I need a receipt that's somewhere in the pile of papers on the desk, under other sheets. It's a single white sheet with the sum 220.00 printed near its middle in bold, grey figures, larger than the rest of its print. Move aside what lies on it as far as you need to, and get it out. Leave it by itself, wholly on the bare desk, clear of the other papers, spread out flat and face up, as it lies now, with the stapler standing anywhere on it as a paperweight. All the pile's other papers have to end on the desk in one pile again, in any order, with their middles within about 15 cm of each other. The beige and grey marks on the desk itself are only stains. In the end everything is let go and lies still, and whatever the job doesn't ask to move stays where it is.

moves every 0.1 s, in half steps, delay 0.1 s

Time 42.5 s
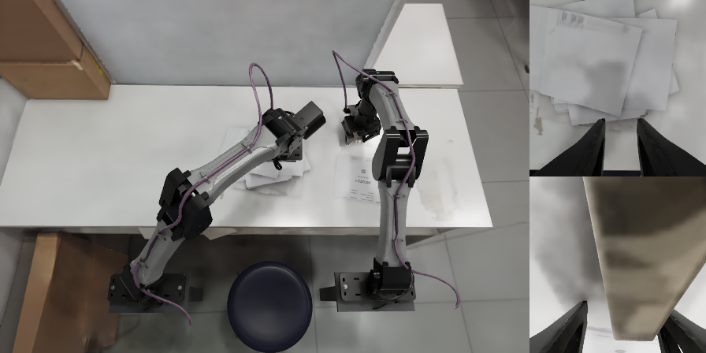C570 R578736369499598480599504516053 L511702344499595530600501498025

R501502589542500500500
R503502588542500500500
R503502588542500500500
R502502586540500501461
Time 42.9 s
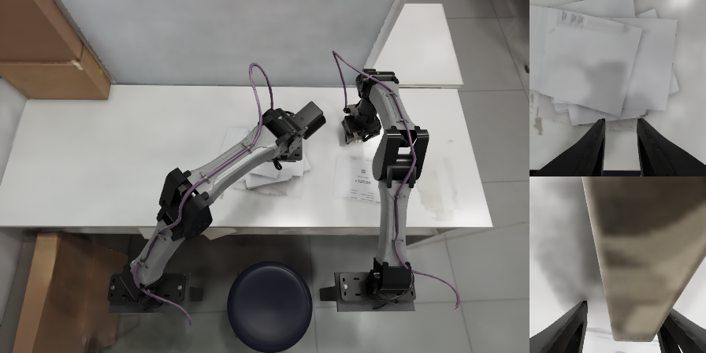C570 R578736370499598482599504516053 L511702344499595530600501498025

R501502580536500501461
R498502568532500501479
R498502558527500502492
R499474555524500501492
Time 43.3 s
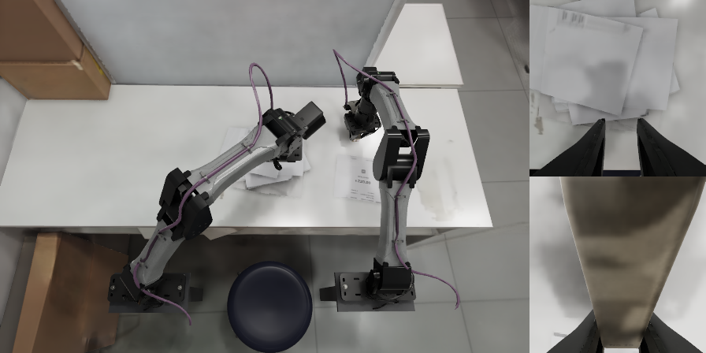C570 R578736373500599488599502516023 L511702344499596530600502498025

R499444550522500501492
R498446542517500501490
R498468520510500501490
hold
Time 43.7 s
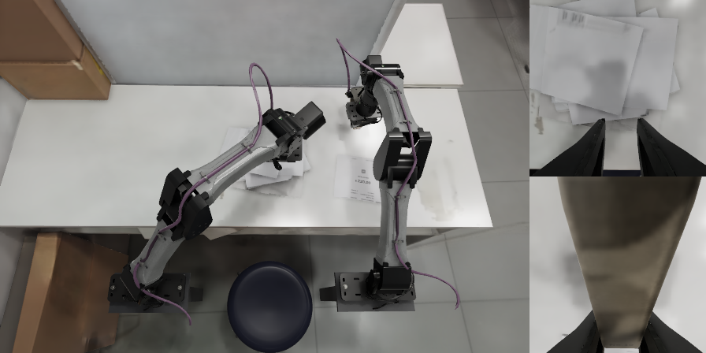C570 R578729381500600500599500516023 L511702344499596529600502498025

R499508491
hold
R499494506
R499494506
